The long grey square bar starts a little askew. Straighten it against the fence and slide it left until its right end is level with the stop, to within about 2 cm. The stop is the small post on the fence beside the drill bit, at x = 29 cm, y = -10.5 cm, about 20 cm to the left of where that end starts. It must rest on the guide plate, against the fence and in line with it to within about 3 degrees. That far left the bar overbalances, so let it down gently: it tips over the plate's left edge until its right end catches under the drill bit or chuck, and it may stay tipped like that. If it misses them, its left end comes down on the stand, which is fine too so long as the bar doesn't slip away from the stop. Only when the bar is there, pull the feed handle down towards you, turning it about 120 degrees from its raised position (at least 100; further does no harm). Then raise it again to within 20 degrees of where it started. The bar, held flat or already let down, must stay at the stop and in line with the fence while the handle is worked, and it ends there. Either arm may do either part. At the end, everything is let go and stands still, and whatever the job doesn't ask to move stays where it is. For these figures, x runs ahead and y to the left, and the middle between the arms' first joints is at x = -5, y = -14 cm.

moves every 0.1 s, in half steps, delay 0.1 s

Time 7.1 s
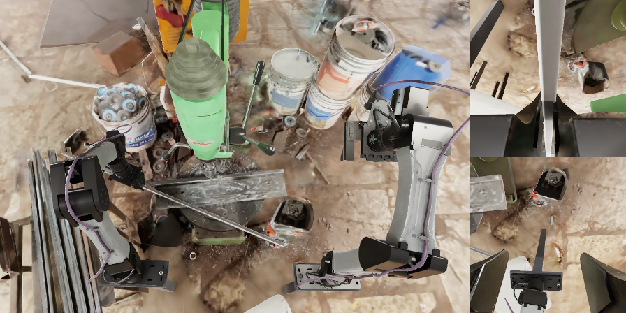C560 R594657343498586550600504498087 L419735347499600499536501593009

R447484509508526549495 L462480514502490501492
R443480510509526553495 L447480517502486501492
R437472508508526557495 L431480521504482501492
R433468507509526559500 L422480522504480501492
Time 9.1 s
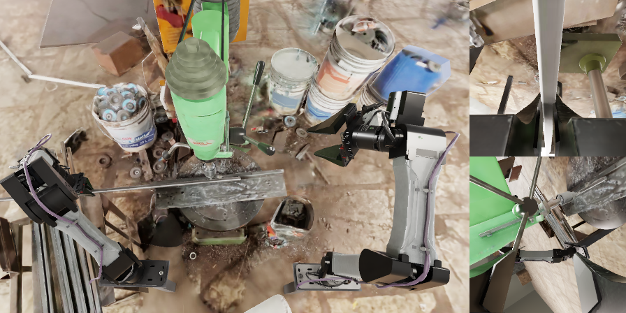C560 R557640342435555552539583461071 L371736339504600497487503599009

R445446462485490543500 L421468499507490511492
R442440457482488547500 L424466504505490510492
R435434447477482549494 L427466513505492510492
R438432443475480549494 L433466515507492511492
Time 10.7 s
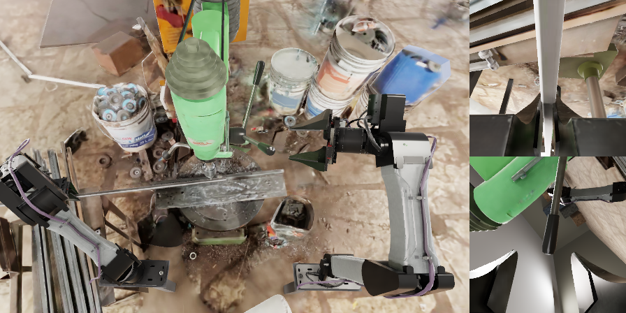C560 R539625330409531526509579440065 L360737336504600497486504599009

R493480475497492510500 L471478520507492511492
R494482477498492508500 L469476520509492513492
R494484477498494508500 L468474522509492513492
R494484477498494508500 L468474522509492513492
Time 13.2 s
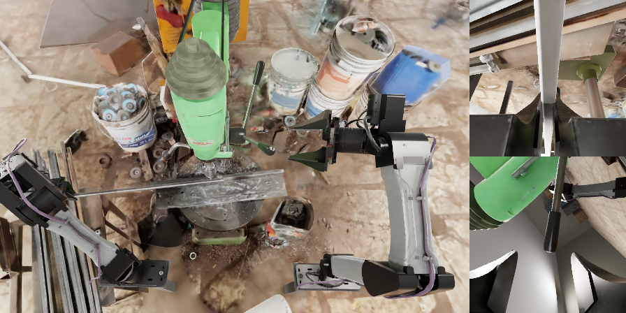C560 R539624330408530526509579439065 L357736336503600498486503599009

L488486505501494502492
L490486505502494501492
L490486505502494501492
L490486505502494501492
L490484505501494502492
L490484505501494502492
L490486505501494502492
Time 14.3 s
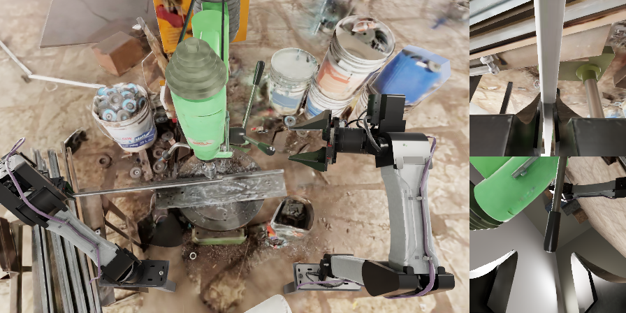C560 R539624330408530526509579439065 L356736337502600498486503599009

L495488503502494501492
L495488503502494501492
L495488503502494501492
L495490503502494501492
L495490503502494501492
L495490503502494501492
L497490503
L497490503
L497490503
L499492504
L501492504
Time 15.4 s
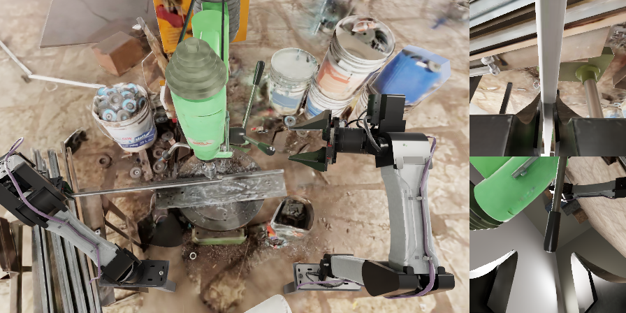C560 R539624330408530526509579439065 L356735336501600498486503599009

L501492504
L501492504
L501492504
L501492504
L501492504
L501492504
L501494504
L501494502
L503496503
L503496503
L503496503
L503496503
L503496503
L503496503
L503496503
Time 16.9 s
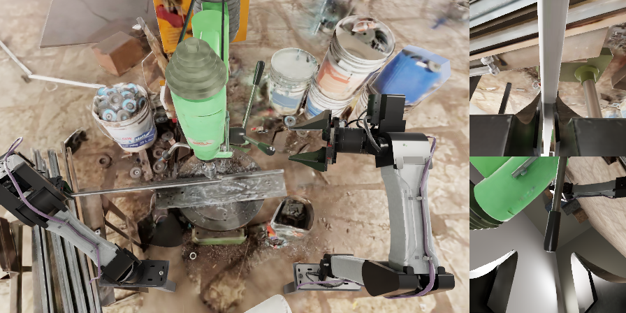C560 R539624330408530526509579439065 L355735337501600498485502599009

L503496503
R473506498497492497487 L503508503
R453512496495484494487 L505518504504502499491
R454512499494486494492 L506518502
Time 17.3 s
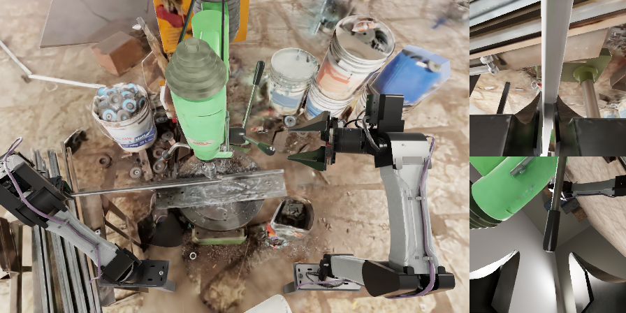C560 R535624327407530520512579439052 L355735337501600498484503599010

R461516511494492492491 L506524502505504497491
R466514517497496491491 L506530502506504495491
R465510512499496491495 L506534502506504495491
R469508513499498491500 L508536502506504494491
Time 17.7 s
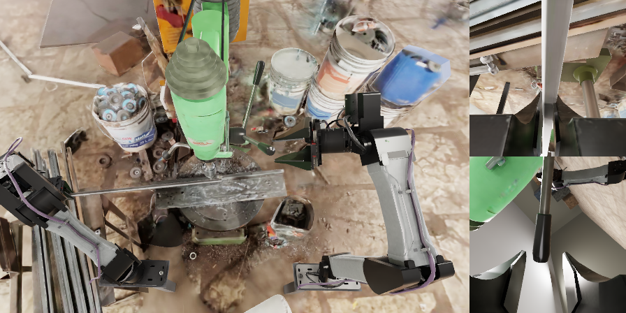C560 R528627326406532510519576438044 L355735337501600498483502599010

R480504517499502491500 L508536502504506493491
R485502516500502492500 L508540500504506493491
R485504514500502494500 L508540500504506493491
R482508511498502493500 L508540500504506493491
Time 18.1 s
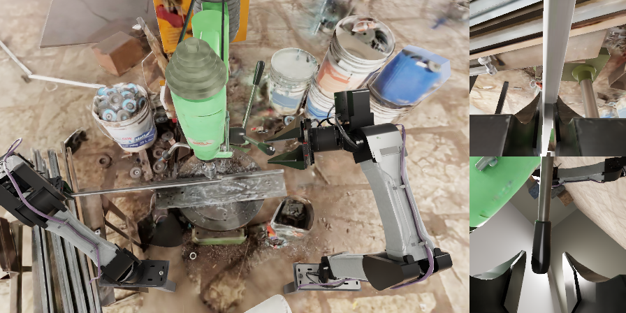C560 R525627326406534508522576438044 L355736337502600499483501598010

R482508511498502493500 L508540500502506492491
R485508514498504493500 L508540500502506492491
R492506519500504494460 L506540500502508492491
R496506520500506494460 L506540502502508492491
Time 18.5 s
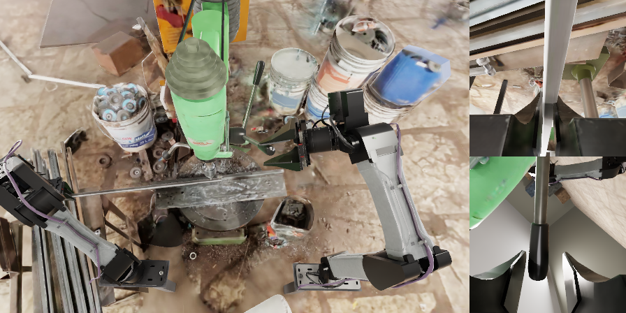C560 R523627325406535505524575438026 L355738337505600499482501598010

R498506520500506494475 L503536503504508495491
R499506518500506494479 L503530503503508497491
R499506518502506494479 L503526505502510499491
R499506518502506494479 L503526505502510499491
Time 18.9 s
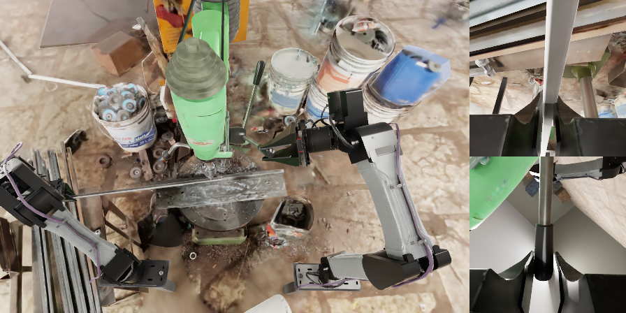C560 R523627325406535505524575438022 L356739336506600499481502598010

R499506518502506494490 L503524505502510499491
R499506518502506494490 L503526505502510499491
R499506518502506494490 L503524505502510499491
R499506518502506494490 L503524505502510499491
R499506518501506496490 L503524505502510499491
R499506516501506496490 L503524505502510499491
R499506516501506496490 L503524505502510499491
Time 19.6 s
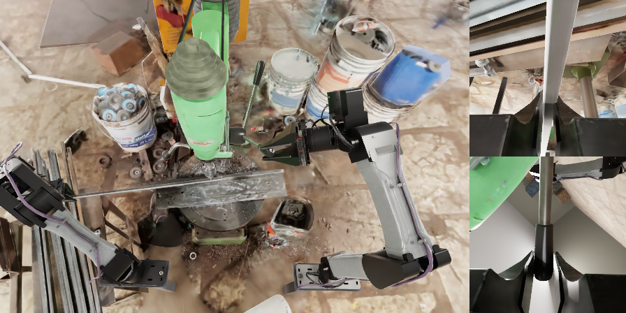C560 R523627325407535505524574438022 L356739336506600499481502598010

R499506516501506496490 L503524505502510499491
R499506516501506496490 L501518502502508501491
R499508516501506496490 L500512500502508501490
R497506516501506496490 L502512501502508501491
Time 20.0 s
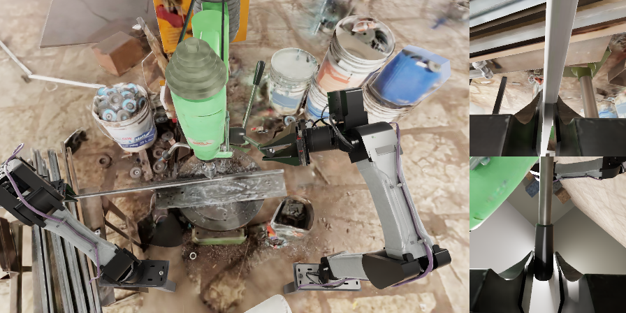C560 R523627325407535505524574438022 L356741337507600500482501598010

R497506516501504496490 L502512501502508501491
R497506516501504496490 L502512499502508501491
R497506516501504496490 L502512499500508500491
R498506514501504496490 L502512499500508500491
R498506514501504496490 L502512499500508500491
R498506514501504496490 L502512501502508501491
R498506514 L502512501502508501491
R498506514 L502512499500508500491
R498506514 L502512499500508500491
R497518503511504497504 L502512499500508500540
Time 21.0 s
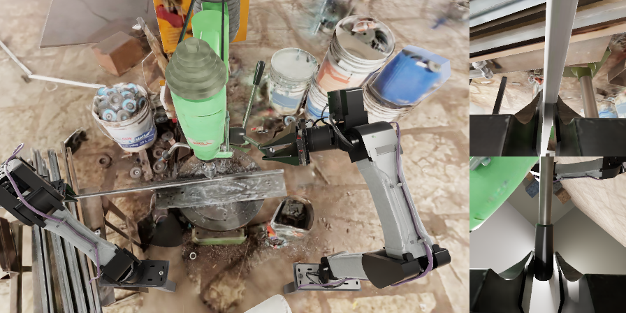C560 R523627325407535506524574437022 L356741337507600500482501598010

R496530493521502500500 L502512499500508500540
R496556474541500502500 L503512497500510500540
R493576460556498502500 L510510488494510498513
R493590460564496503500 L513504485495510496508
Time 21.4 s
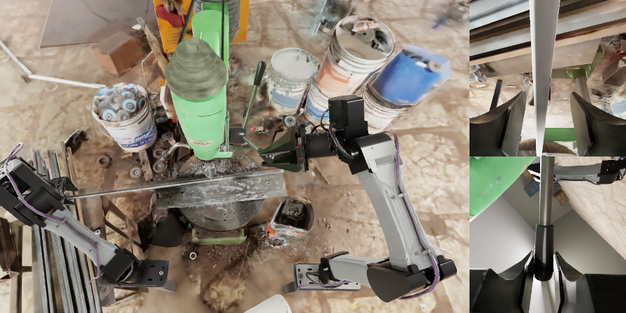C560 R523633321406532510523583449022 L354741339505600504481497598059

R492596464568494502500 L513498483493510496500
R491600474570494503500 L513484483493510496500
R491602481573494501500 L513472483493510496500
R493602489575494500500 L515444479493510496500
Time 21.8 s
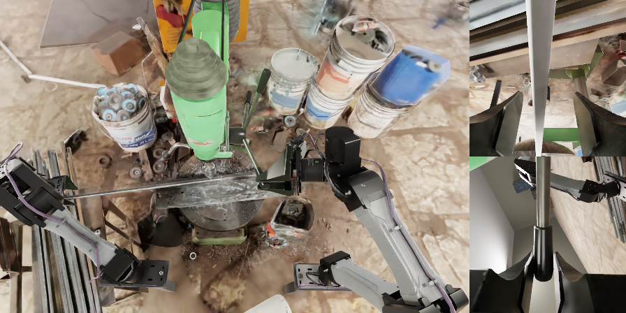C560 R521648314405526515522595478022 L354740340504600505481496598060

R492604498575494500500 L520422477491510495500
R491604508578494499500 L521402471491510495500
R493604515580494497500 L523386467493510496500
R492602525581494495500 L524380461493510496500
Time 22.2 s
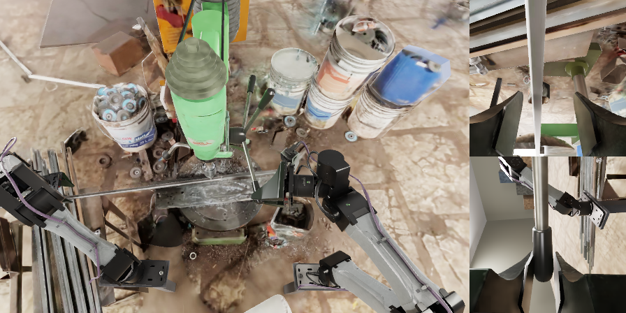C560 R520664313403520517522597511022 L353732340505600504481497598060

R494600532583496496500 L526382456491510495500
R493598542583496494500 L529402452492510493500
R494594548585496495500 L532420451490512493500
R495590559584498492500 L532444456490512493500
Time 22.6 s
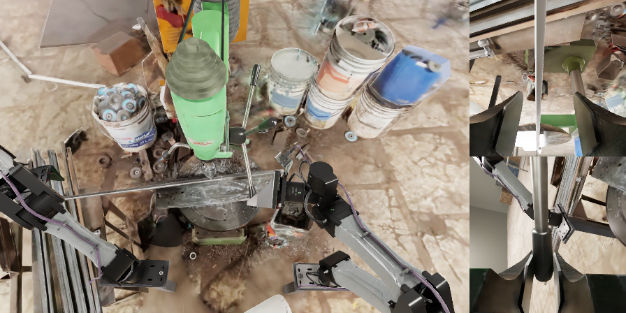C560 R518679318403515520523587544022 L353719338504600505480496598060

R495584563584498492500 L528460463490512493500
R497574572584498492500 L524468468491512495500
R498568575584498492500 L521470471492512498500
R498558581585500490500 L519474472494512498500
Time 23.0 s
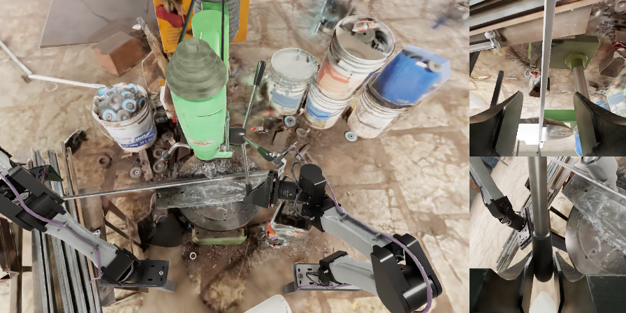C560 R516693328403513523525565572022 L354717337506600504480498598060

R498550583583500490500 L519474472494512498500
R499538577576500490500 L519474472494512498500
R501528571570500490500 L519474472494512498500
R502518555557500490500 L519474472494512498500
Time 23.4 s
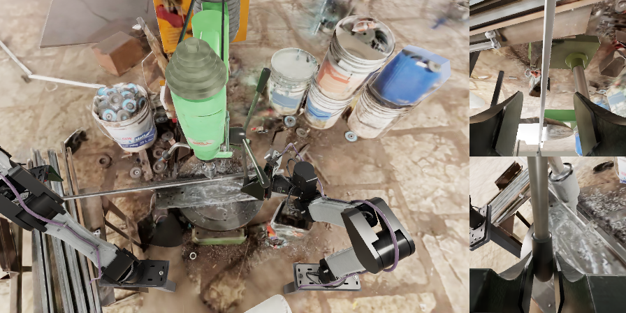C560 R515701341404508528529538588022 L354717337506600504480498598060

R503510545549498492500 L519474472494512498500
R504504526535498494500 L518478474494510498500
R506500514525496495500 L515486479492506498500
R507498504518496497500 L511500485492504498500
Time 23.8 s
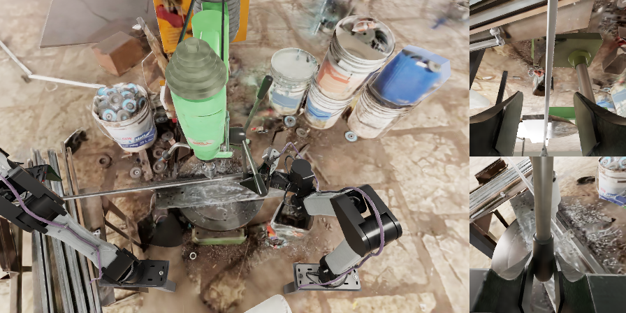C560 R515702346405507530530525592022 L355712335505600504484497599060

R505496504516496496500 L508508488493502496500
R505496504515496498500 L505510491494502498500
R505496504515496498500 L505510491
R506496502513496498500 L504510493
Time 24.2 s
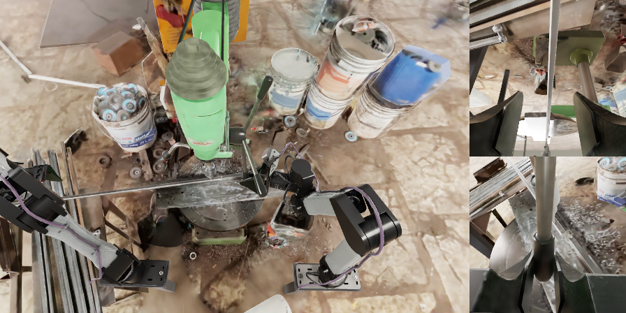C560 R515702346405507530530524592022 L356712335506600503484498599060

R506496502513496498500 L504510493
R506496502513496498500 L504510493
R506496502513496498500 L504510493
R506496502513496498500 L504510493
R506496502513496498500 L504510493
R506496502511498497500 L504508493
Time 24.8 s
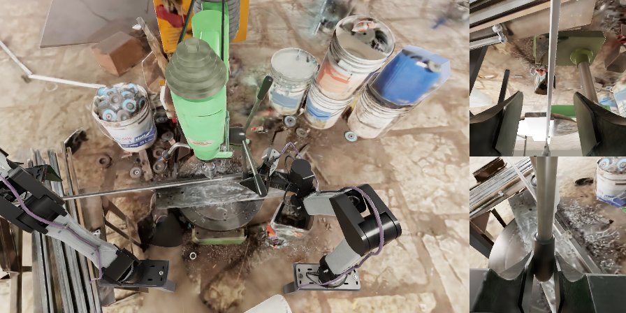C560 R515702346405507529530522593022 L356712335507600503484498599060

R506496502509498499500 L502506494
R506496502 L499504496
R506496502 L499504496
R506496502 L499504498
R506496502 L501504498
R506496502 L501504498
R506496502 L501504498
R506496502 L499504496
R506496502 L499504496
R506496502 L501504498
R506496502 L501504498
R506496502 L501504498
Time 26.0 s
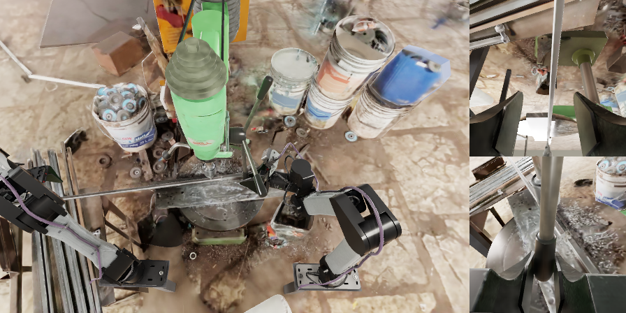C560 R515702346404506529530520593022 L356713334507600502484499599060

R507492485495498503500 L501504498
R507486469484498504500 L501504498
R510472440465496506500 L501504498
R512460412447496511500
R514444398435498514500
R514434398430500516500
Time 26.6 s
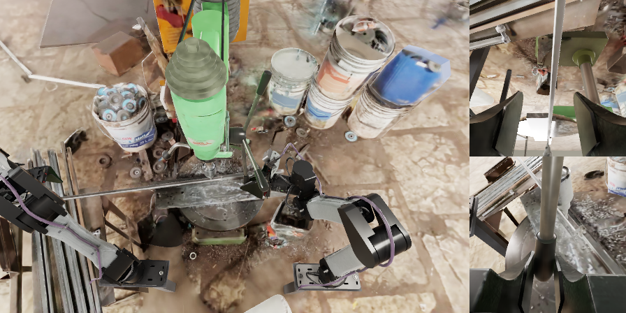C560 R515699337404510526527538588022 L356713334507600502484499599060

R514426406428502516500
R516420415428504516500
R515414425427506513500
R514408433427506513500
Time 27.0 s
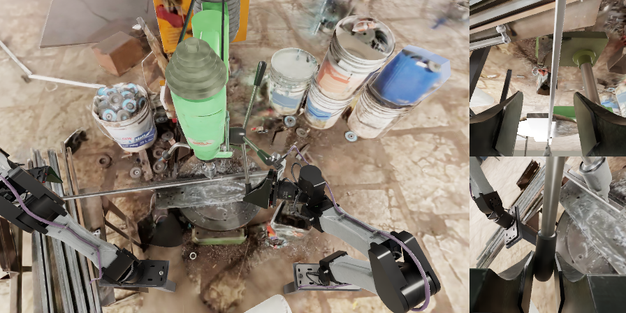C560 R517688324403512522524566571023 L356713334506600501484500599060

R513404443424508510500
R513398452422510510500
R514392462420510507500
R513386471420512507500
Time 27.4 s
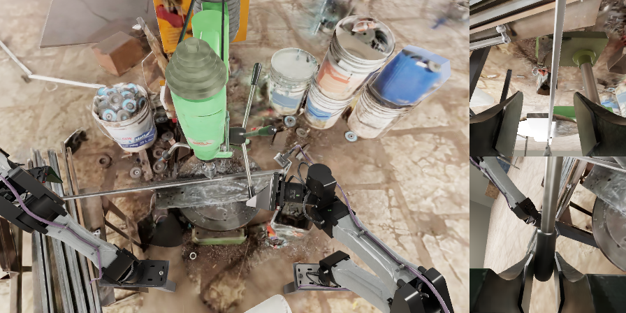C560 R519675316403516519523587545022 L356713334506600501484500599060

R512382481421514505500
R513378491421518505500
R511378504422520503500
R512380514424520502500
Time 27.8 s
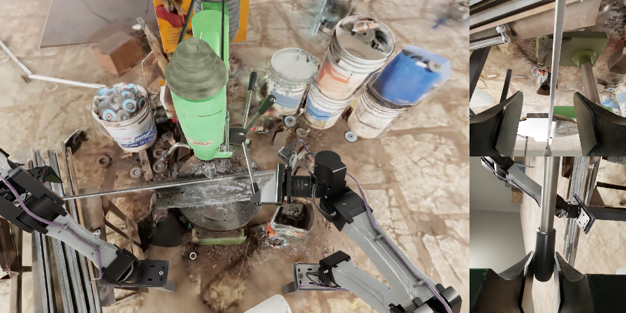C560 R520659313404522515523597510022 L356713334507600501484500599060

R511388526425520500500
R508394536425520498500
R509400547426520494500
R506408554427520492500
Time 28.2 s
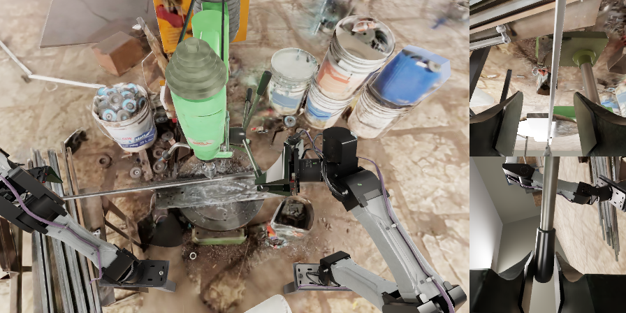C560 R522642316404527510524593473022 L356713334507600501484500599060

R506424554436518491500
R503442551444518491500
R502462540455514490500
R502476534463512491500
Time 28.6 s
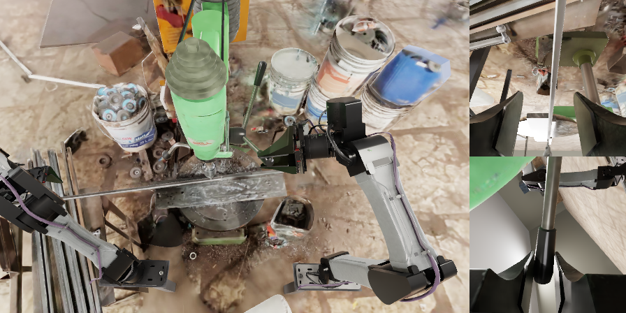C560 R523629324406533507524581447022 L356713334507600501484500599060

R501490523475510492500
R500500515483508493500
R500506508487508494500
R500506508489508495500
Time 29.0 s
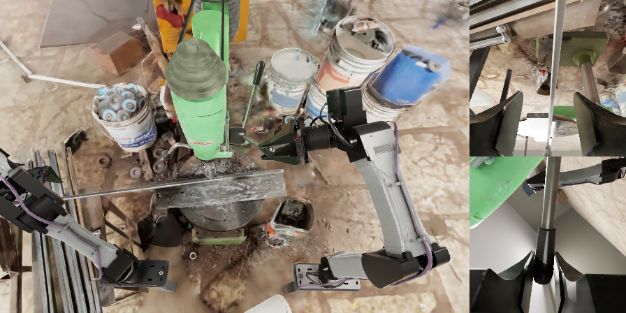C560 R523627326406534506525577442022 L356713334507600501484500599060

R500506508489508495500
R500506508489508495500
R500506508489508495500
R500506508489508495500
R500506508489508495500
R500506506491508495500
R500508506491506495500
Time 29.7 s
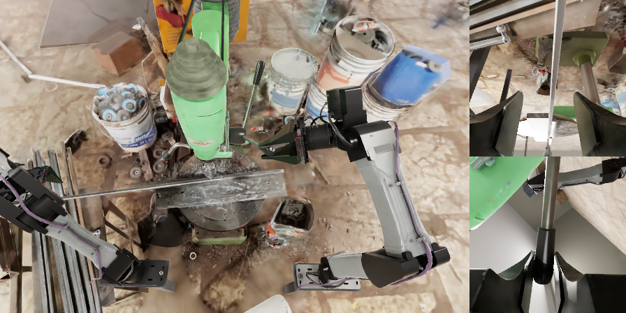C560 R523627326407535506524576440022 L356713334507600501484500599060

R499508504493504496500
R499506504495504496500
R499508504495502496500
R499508502
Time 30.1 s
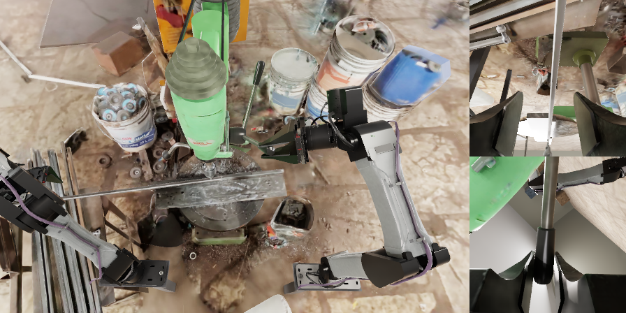C560 R523627326407535507524576439022 L356713334507600501484500599060

R499508502497502497531
R499508502497502497531
R498506499496500499521
R499502496
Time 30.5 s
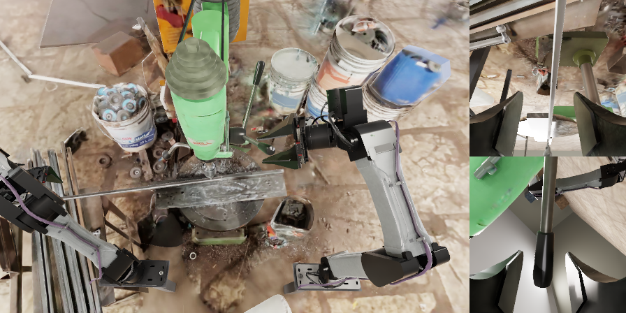C560 R523628327408538509525575439052 L356713334507600501484500599060

R498500493
R498498493495496503500
R499498491495496503500
R514492494496500505500
R529486494498504508500
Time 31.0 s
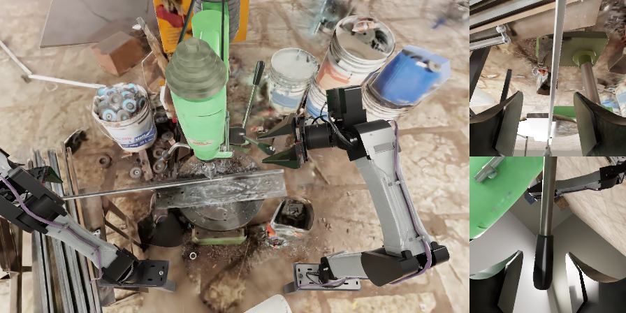C560 R523629328408538510524575438052 L356713334507600501484500599060

R559478497500514513500
R578470490504518516500
R588472487504524514507
R584478486505524512507
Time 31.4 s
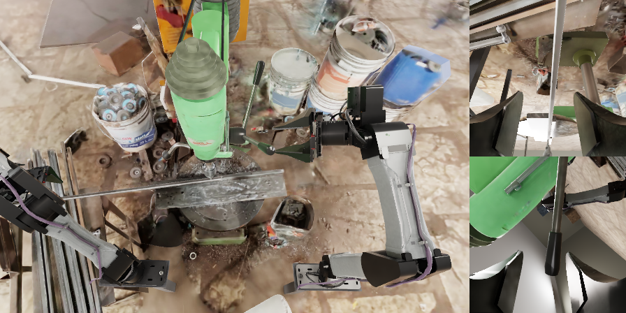C560 R536626335411535528511578438054 L356713334507600501484500599060

R573496495500524506507
R565510505496526501500
R537512497493514502500
R511512485493504502500
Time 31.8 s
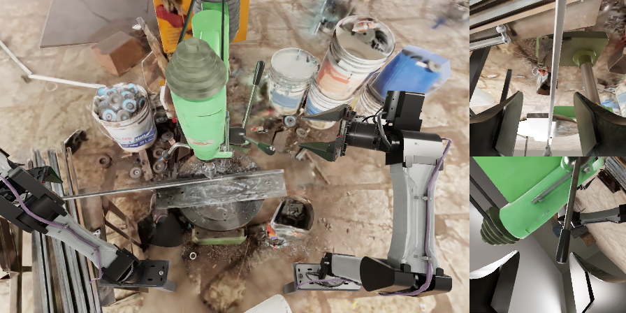C560 R549624339417534545500579439061 L356713334507600501484500599060

R495510475495496503500
R491508474495494503500
R491506474495494503500
R491506474494494505500
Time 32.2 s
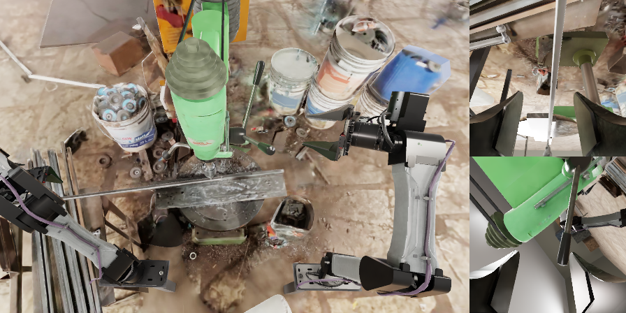C560 R549625339418535545500579439061 L356713334507600501484500599060

R491506474496494505500
R491506474497494503500
R491504474497494503500
R491502474497494503500
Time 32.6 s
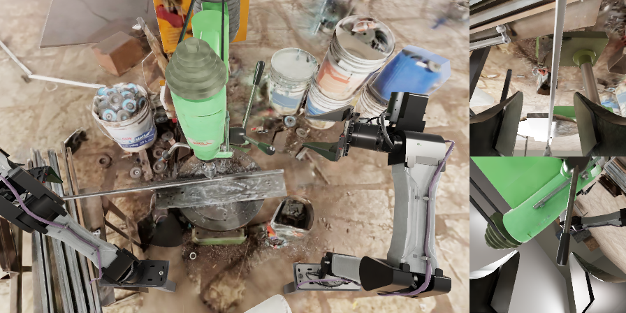C560 R549625339418535545500579438061 L356713334507600501484500599060

R491502474497494503500
R491502474497494503500
R491502474497494503500
R491502474497494503500
R492502477497494503500
R493502483499494504500
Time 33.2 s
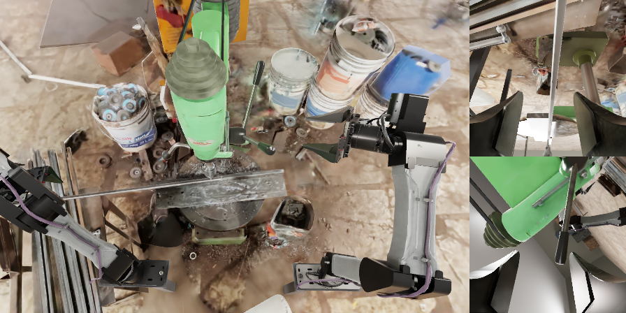C560 R549625337418535544500578438061 L356713334507600501484500599060

R495502490499496504500
R495502494498496506500
R497498495499496504500
R497494497
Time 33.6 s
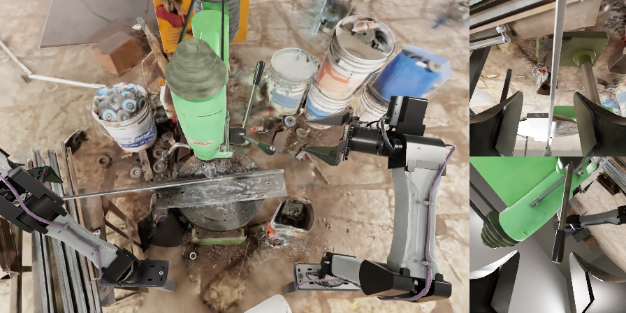C560 R549626336418536544500578437061 L356713334507600501484500599060

R495494496501496504500
R495494496501496504500
R497492497501496504500
R497494497
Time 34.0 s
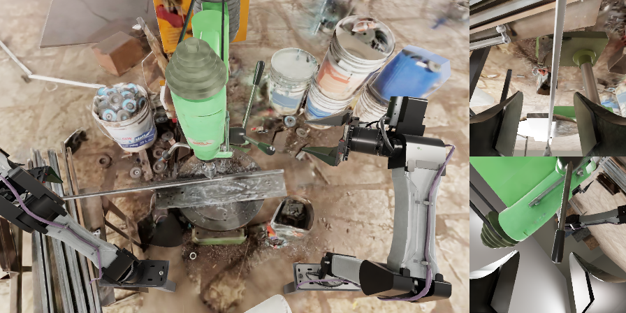C560 R549627336418536544500578437061 L356713334507600501484500599060

R497492497501496504500
R495492496501496504500
R495492496501496504500
R497494497501496504500
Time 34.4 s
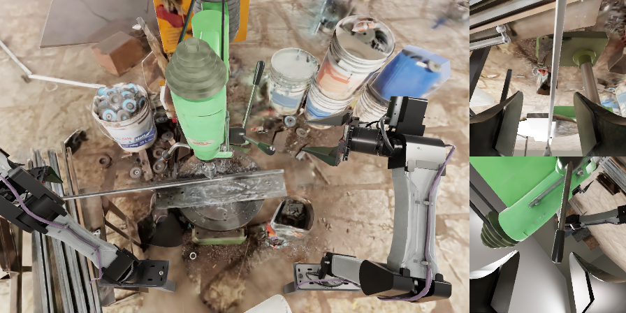C560 R549627336418536544500578437061 L356713334507600501484500599060

R497494497
R497492497501496504500
R495492496501496504500
R497494497501496504500
